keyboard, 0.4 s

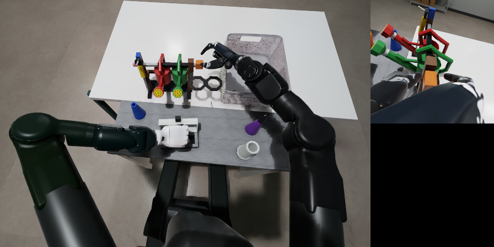R 62 495 463, -86 49 16, 5 -23 97, 37, tips -15 78 174, -17 136 183, -23 96 122, -42 99 120, -60 102 115. L -32 645 186, 0 95 32, 100 1 -1, 40, tips -4 93 170, -6 150 180, 4 105 117, 24 109 118, 42 111 116. Camera 717, -1 93 36, 100 1 0

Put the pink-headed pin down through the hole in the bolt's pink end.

R> z7 L> d1 f13 w5 k1 x2
